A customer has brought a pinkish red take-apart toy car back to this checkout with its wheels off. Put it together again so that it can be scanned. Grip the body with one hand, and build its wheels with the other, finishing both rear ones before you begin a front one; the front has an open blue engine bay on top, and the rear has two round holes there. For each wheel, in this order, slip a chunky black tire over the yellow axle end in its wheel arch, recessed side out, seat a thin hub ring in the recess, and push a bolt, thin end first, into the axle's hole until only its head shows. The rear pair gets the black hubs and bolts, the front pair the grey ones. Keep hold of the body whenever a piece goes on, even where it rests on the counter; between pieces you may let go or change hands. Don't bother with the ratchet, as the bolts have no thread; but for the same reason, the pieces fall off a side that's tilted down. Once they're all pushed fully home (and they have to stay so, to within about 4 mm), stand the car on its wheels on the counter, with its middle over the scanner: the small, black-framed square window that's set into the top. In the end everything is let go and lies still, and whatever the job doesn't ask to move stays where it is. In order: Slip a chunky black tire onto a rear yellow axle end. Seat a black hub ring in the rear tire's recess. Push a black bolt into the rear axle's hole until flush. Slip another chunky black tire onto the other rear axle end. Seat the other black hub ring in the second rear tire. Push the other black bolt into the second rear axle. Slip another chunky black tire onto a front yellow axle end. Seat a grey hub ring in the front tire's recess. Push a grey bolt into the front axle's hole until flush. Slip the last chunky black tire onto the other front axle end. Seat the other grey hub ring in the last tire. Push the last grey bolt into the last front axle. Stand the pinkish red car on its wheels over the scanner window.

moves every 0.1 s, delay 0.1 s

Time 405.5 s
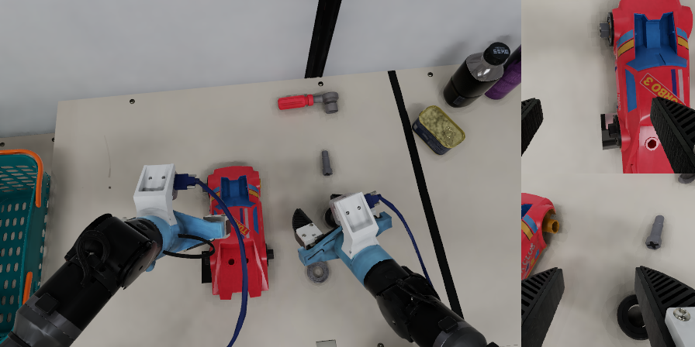C570 R529668292466560573592506539062 L473658282510594532599488503095

R526505497516502499500 L546505504500493496500
R510510499510500499500 L529508500498496499500
R501507500505499500500 L513505499
R500502500503499500500 L504503498
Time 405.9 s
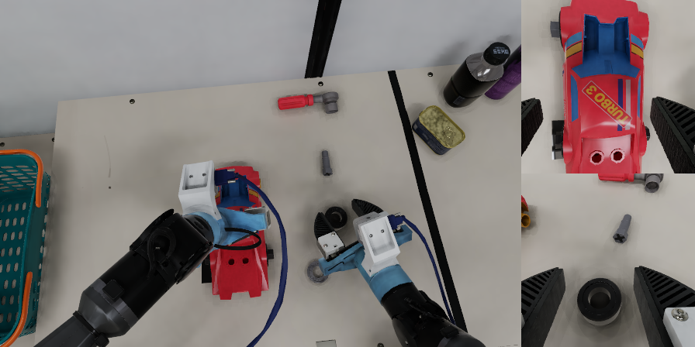C570 R535672292468551580593501537061 L485661284511594532598485509095

R500498499
R501499498
R501499498
R501499498
R501499498
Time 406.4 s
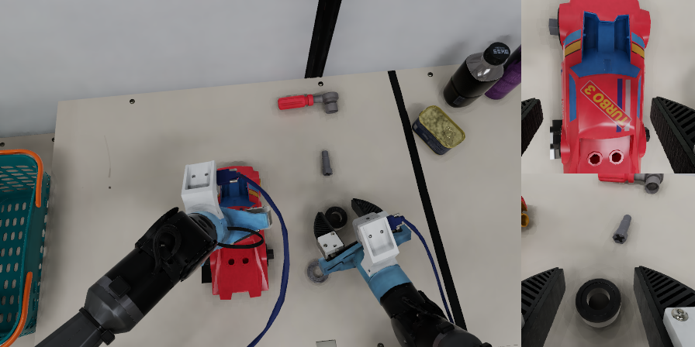C570 R535672292467550580593500537061 L485661284511594531598486510095

hold
hold
hold
hold
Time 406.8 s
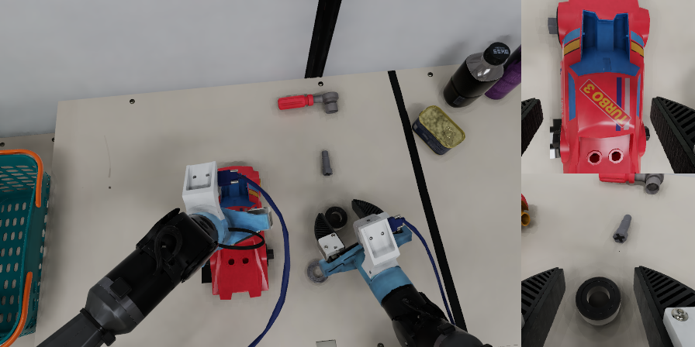C570 R536671291467549580593500538061 L485661283511594531599486509095

hold
L504502501500501501500
L507504502499502503500
L509510502496502505500
L508515501493502507500
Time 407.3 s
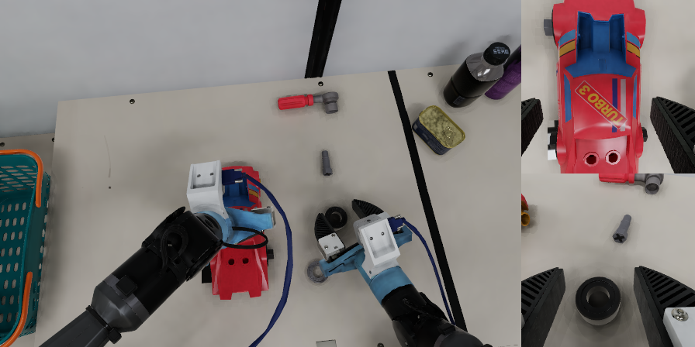C570 R536671291467549580593500538061 L487662284509595530599488508095

L504516500493502506500
L500515498494501506500
L499509498496501503500
L500505498497501501500
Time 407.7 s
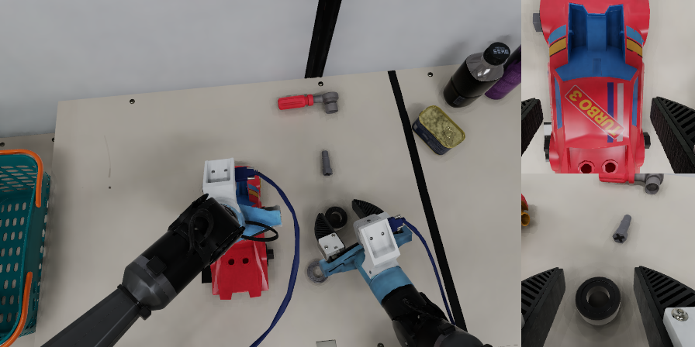C570 R536671291467549580593500538061 L488666284503597524599495509095

L500502499
hold
hold
hold
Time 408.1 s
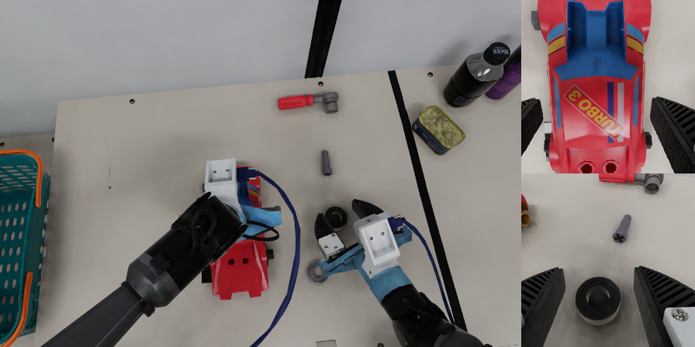C570 R536671291467549580593500538061 L488666284503597524600495508095

hold
hold
hold
hold
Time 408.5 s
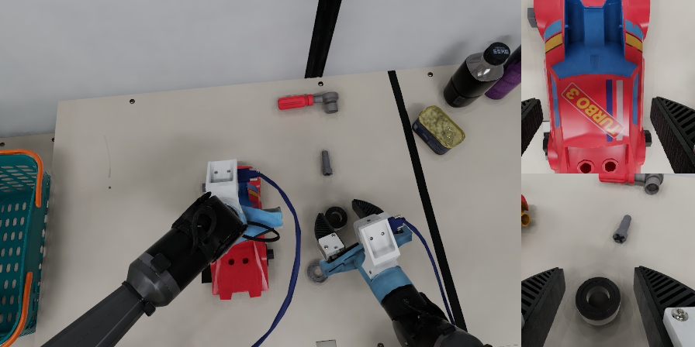C570 R536671291467549581593500538061 L489667284503597523600495507095

hold
L500502499499500501500
L500505499499500502500
L500507499498500503500
L500507499497499503500
L500507499497499503500
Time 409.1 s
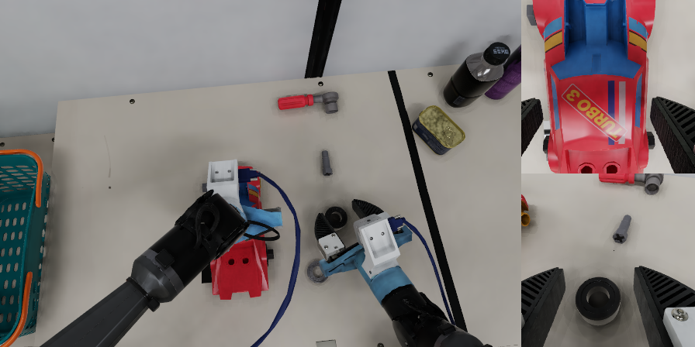C570 R536671291467549581593500538061 L488669284501598520600497508095

L500507499497500503500
L500507499497500503500
L500507499497500503500
L500504499498500502500
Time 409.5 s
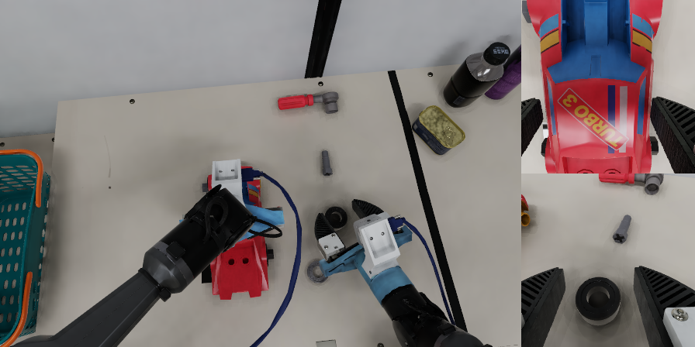C570 R536671291467549581593500538061 L488671284498599517600501508095

L500502499
hold
hold
hold
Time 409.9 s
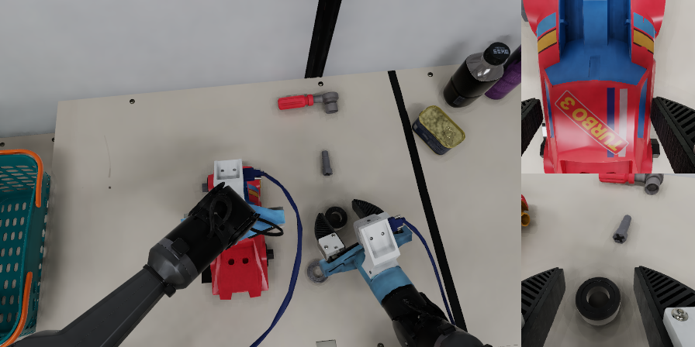C570 R536671291467549581593500538061 L488672284497599516600501508095

L500500499500500501460
L500500499500500501460
L500500499500500500460
L500500499500500500460
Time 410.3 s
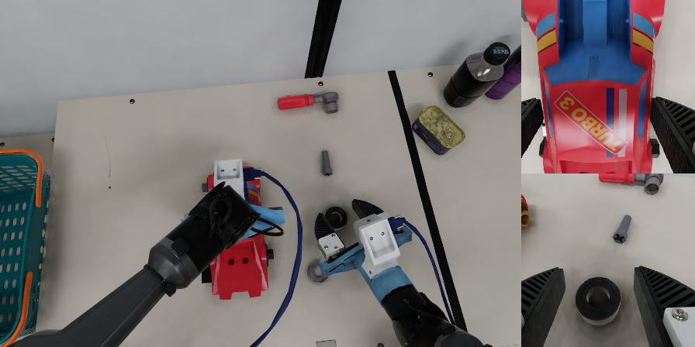C570 R536671291467549581593500538061 L488672284497599516600501508094

L500500499500500500460
L500493499501500499490
L501486500503501498490
L497478501505503498490
L493470502508504498490
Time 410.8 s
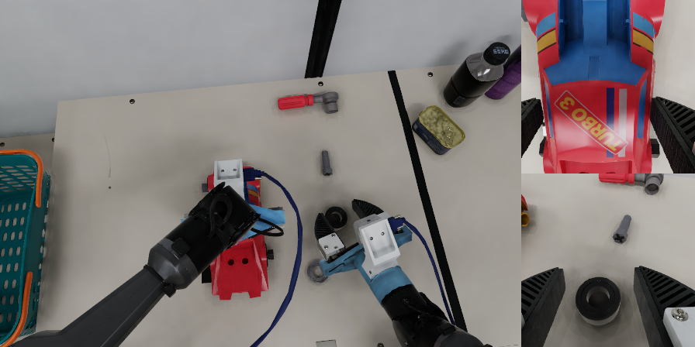C570 R536671291467549581593500538061 L488670284498599517600501508094

L485466503510509498490
L478466504512514498490
L474468505513518498490
L472469508514519497490
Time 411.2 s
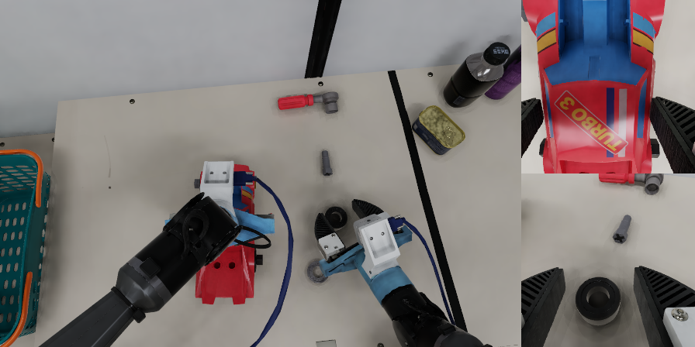C570 R536671291467549581593500538061 L482662281500597523600501495094

L471470510515520496490
L471471509515521496490
L471472508515522495490
L472472507514522494490
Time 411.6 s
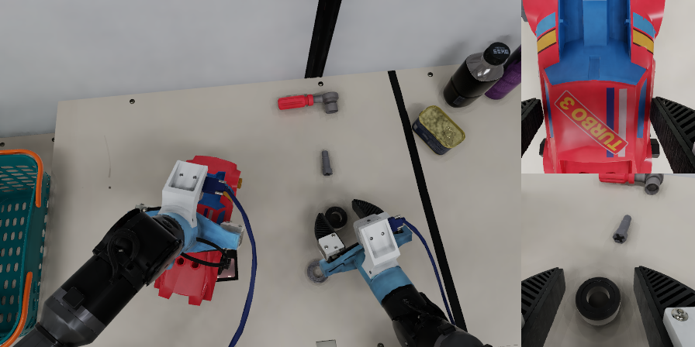C570 R536671291467549581593500538061 L470656282508594533596501472094

L473471508514522493490
L474470508515521492490
L474469508515521492490
L473468508516521492490
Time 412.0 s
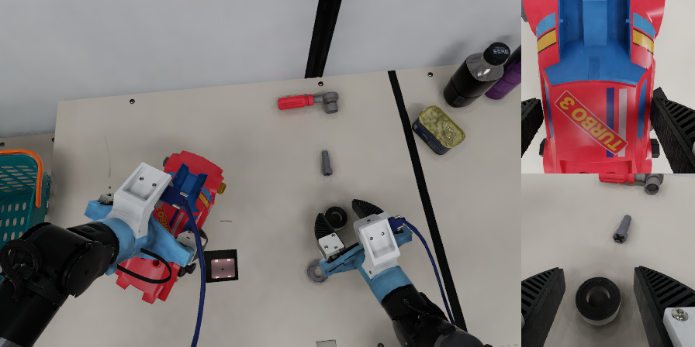C570 R536671291467549581593500538061 L460650281523590536587498450094

L478470508514518492490
L483473507513514493490
L492480504509508495490
L498486503506503497490
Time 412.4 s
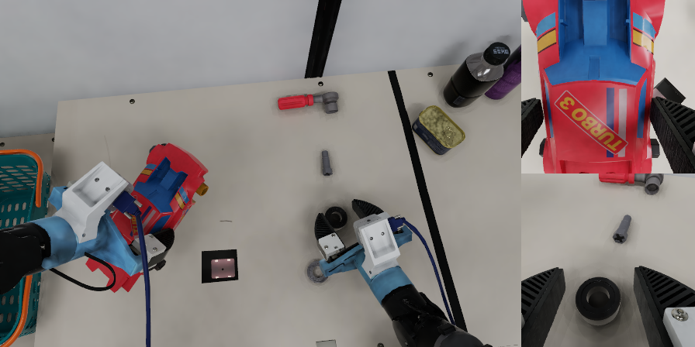C570 R536671291467549581593500538061 L452644283536584540576498435094

L501490503504500498490
L501491503503499498490
L501490504504499498490
L501490504504499498490
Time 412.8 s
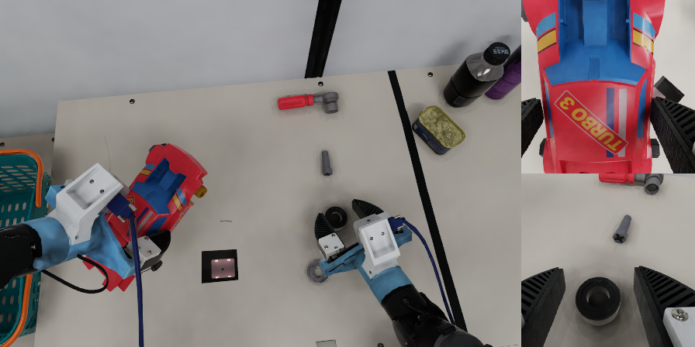C570 R536671291467549581593500538061 L453643282537584540575498434094

L501491504503499498490
L500494504503499499490
L499496504
L499496504
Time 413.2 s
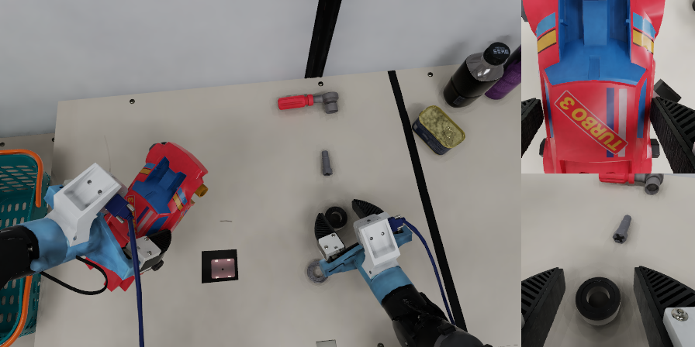C570 R536671291467549581593500538061 L453642282538583541575498434094

L499498503
L499499502
hold
hold
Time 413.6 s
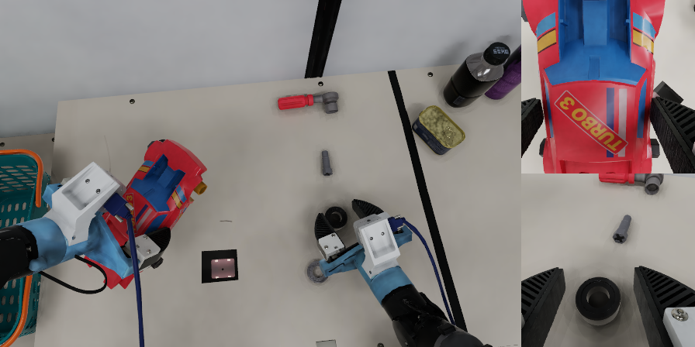C570 R536671291467549581593500538061 L453641283538582542575499434094

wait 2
R498509499
R497518498
R498516498
R500508499
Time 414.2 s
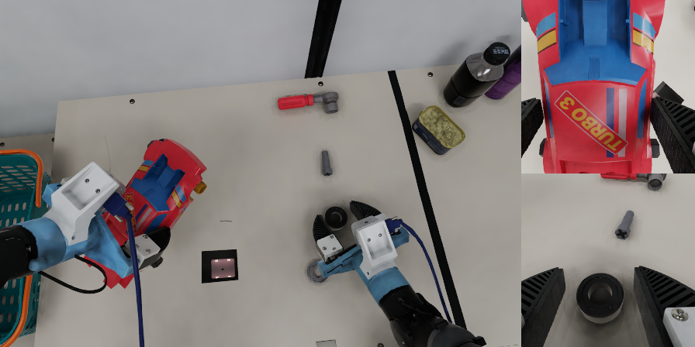C570 R535675291466549580592501538061 L453641283538582543575499434094

R501503500
R500502500
R501503499
R501503499
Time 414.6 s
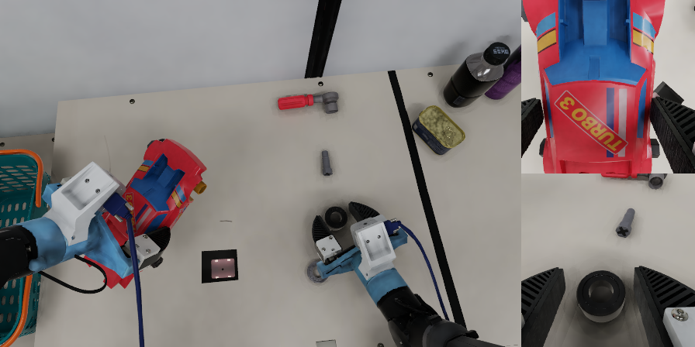C570 R535675291466548581592501538061 L453641283538582543575499434094

R501503499
R500502500
hold
hold
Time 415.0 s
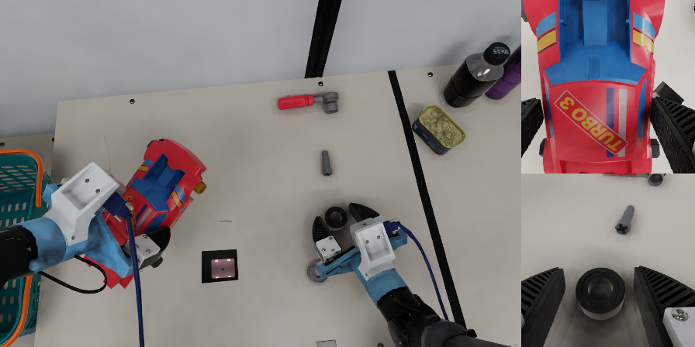C570 R535676291467549580593500538061 L453641283538582543575499434094

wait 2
R500506500501500501500
R499511499
R499511499
R499508499
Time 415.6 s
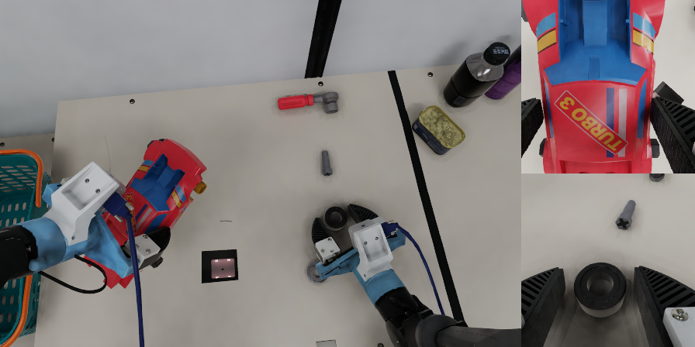C570 R535679290467549581592500538061 L453641283538582543575499434094

R500504500
hold
R500500500500501500470
R501500499500501500470
